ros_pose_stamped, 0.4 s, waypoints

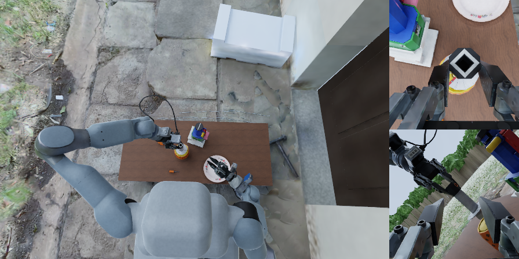R 279 -113 345, 58 79 18, 64 -30 -71, 42. L 353 55 365, -6 -51 -86, -99 10 1, 30. Camera 70 -38 1529, 31 1 -95, 3 -100 0
right_pose: {position: {x: 0.2790, y: -0.1126, z: 0.3452}, orientation: {x: -0.637, y: -0.041, z: -0.494, w: 0.590}}
right_gripper: {position: 0.0416}
left_pose: {position: {x: 0.3529, y: 0.0555, z: 0.3655}, orientation: {x: 0.647, y: -0.715, z: 0.173, w: 0.199}}
left_gripper: {position: 0.0299}

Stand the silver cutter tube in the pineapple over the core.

right_pose: {position: {x: 0.2789, y: -0.1128, z: 0.3451}, orientation: {x: -0.638, y: -0.041, z: -0.495, w: 0.589}}
right_gripper: {position: 0.0427}
left_pose: {position: {x: 0.3575, y: 0.0580, z: 0.3626}, orientation: {x: 0.534, y: -0.802, z: 0.144, w: 0.224}}
left_gripper: {position: 0.0177}
